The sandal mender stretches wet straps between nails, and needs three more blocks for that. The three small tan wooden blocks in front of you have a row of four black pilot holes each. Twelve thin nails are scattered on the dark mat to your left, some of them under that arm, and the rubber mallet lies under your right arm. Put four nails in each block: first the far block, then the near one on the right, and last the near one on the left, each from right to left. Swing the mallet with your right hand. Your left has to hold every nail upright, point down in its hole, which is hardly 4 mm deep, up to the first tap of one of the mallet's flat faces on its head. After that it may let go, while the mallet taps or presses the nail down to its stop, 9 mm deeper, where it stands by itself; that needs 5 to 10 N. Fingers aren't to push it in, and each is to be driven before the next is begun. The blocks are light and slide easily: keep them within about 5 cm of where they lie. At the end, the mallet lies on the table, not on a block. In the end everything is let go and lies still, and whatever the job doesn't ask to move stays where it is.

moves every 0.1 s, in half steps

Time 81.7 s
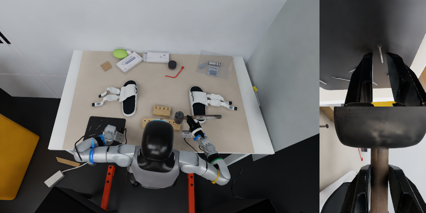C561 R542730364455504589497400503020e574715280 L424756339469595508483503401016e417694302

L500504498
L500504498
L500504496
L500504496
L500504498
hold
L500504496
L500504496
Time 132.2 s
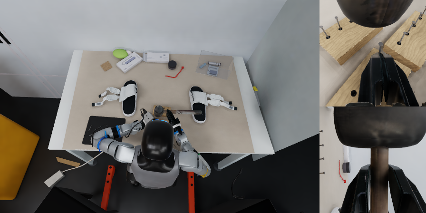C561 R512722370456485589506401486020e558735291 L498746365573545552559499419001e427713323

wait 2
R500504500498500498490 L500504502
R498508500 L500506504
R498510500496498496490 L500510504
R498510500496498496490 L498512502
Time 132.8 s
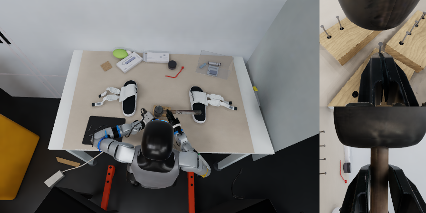C561 R512722370456487589505401487020e558735291 L498747366572545552559500419001e428713323

R498512502494500497490 L500512500
R500512502492500497490 L500512498
R500510502 L500512498
R500504500 L500510498
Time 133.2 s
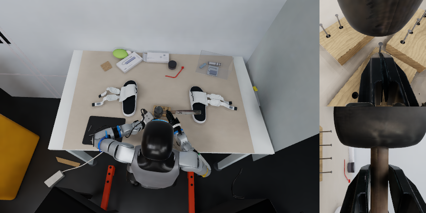C561 R512724370455491589503400491020e559735291 L498748366572545553559500419001e428714323

L498508498
L500508496
L498508496
L498506496
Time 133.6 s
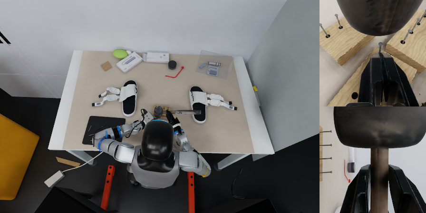C561 R512724370455491589503400491020e559735291 L498748366573544553559500419001e428714323

L498506496
L498506498
L498504498
L498504498
hold
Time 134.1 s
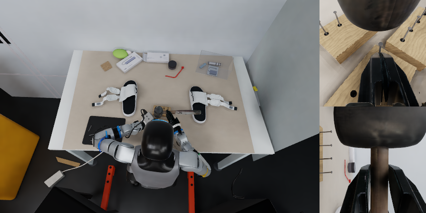C561 R512724370455491589503400491020e559735291 L498749366573545552559499419001e428715323

hold
R500512500496500498490
R500522502489500495490
R500534502483500492490
R502542502477500490490
R502546500475502489490
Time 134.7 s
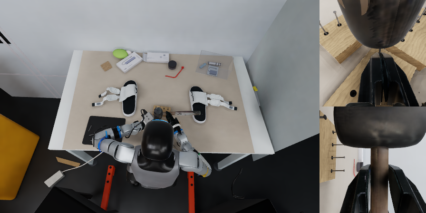C561 R511730370455502589499400501020e559734291 L498749366573545552559499419001e428715323

R502548500475502489490
R502530500485500491490
R500520500491500493490
R502518498491500495490
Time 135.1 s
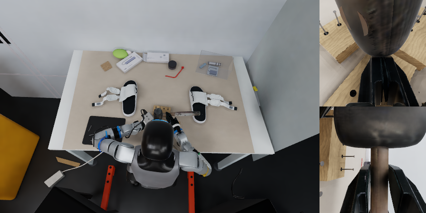C561 R511732370455508589496400507020e559734292 L498749366573545552559499419001e428715322

R502518498492500497490
R502518498494500497490
R502518498494500497490
R504518500494502497490
R504516500494502497490
R504516500496500496490
R502514498
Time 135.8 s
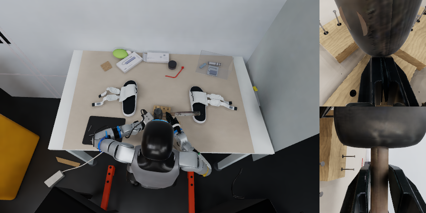C561 R511732370455508589496400507020e559734292 L498749366572545552559499419001e428715322

R502512498
R504512500494502499490
R502510498
R502510498
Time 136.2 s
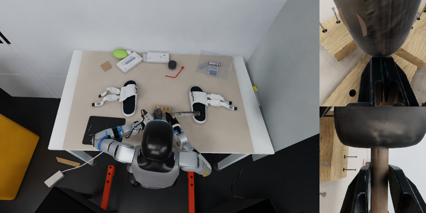C561 R511733370455509589496400508020e559734292 L498750365572546552559499419001e428715322

R502506500 L502494504
L502494504
R502504500 L502494504
L502494504
L502494504502500498516
L502494504502500498516
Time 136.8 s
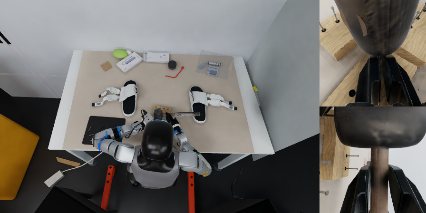C561 R512733370456510589495401509020e559734292 L498750365572546551558499419004e428715322

L502496504502500500512
R496496498
R496496498
R496496498
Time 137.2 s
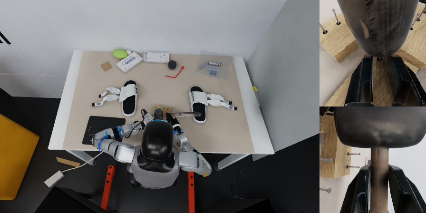C561 R512734370457511589495401510020e559734292 L498750366572546552558499419016e428714323

R498496498
R498498498 L491498493491502509500
R498502498498498498490 L481496488484502520500
R498514498492498497490 L453492475468506540500
R500524496485500493490 L434490465457510553500
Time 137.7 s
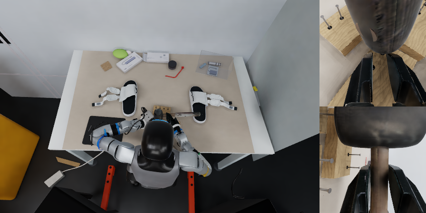C561 R512734370456512589494401510020e559734292 L493746365566559546557501418016e427707325

R502530496481500492490 L407492455448514562500
R505538493479502490490 L389504441439516567500
R505536493481500492490 L371504443440514564500
R505532493485500493490 L364500446444514562500
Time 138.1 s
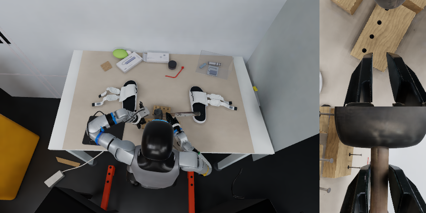C561 R512734370456515589492401513020e560734293 L477742359543588520547497412016e426693328

R503532494485500495490 L364502452453512555500
R503532494487502495490 L372502463463510550500
R504516498496502500490 L372502467469508545500
R502498500506502503490 L372502465470510543500
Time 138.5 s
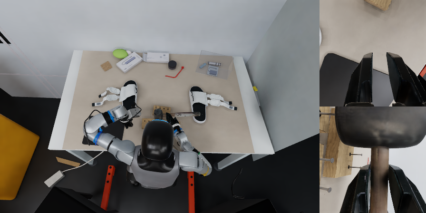C561 R512734370456515589493401513020e560734293 L458740354519598499540491409016e425686325

R500480502515500509490 L357504460472512545500
R498462504523500512490 L351506457472516545500
R498460504523500512490 L342512452477518547500
R498456504523500512490 L342514452480518544500
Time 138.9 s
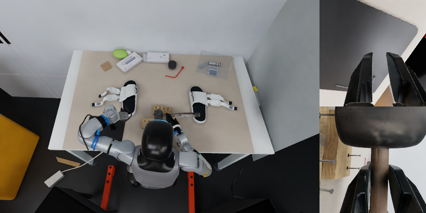C561 R512734370455510589495401509020e559734291 L438740349497599487533489406016e423682318

R498456504521502510490 L344522448486520544500
R498458504519502508490 L348528447492520543500
R496462498515502507490 L370538453502520538500
R491464495511502507490 L391542459510518535500
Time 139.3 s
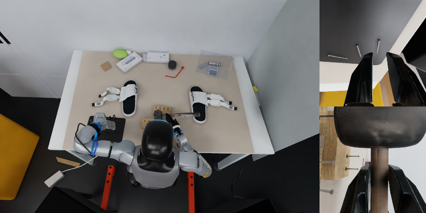C561 R511734369455508589495400507020e559734290 L412745341470595488521494402016e421679308

R487466489509502505490 L431536471513512525500
R487470487507500505490 L457528476510508519500
R489470493509500505490 L476514484505502512500
R492470499511500507490 L478506482499496510500
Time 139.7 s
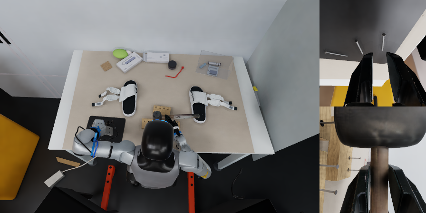C561 R510734367456510589495401508020e558735289 L407749339463593498513503401016e421679306

R494470503511500507490 L480502484497494506500
R496470502511500507490 L480500482497492506500
R496470502511500507490 L482500482497492506500
R496470502511500507490 L482500482494492505500
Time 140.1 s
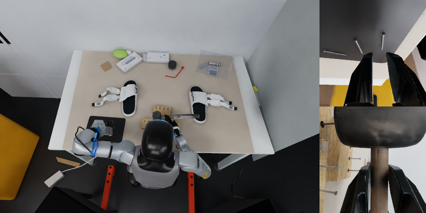C561 R510733366456510589495400508020e558735289 L406749339462592498513503401016e421679306

R498472504511500507490 L486500485496494504500
R498476504511500505490 L491500491
R500484504506502503490 L495500494
R502490504
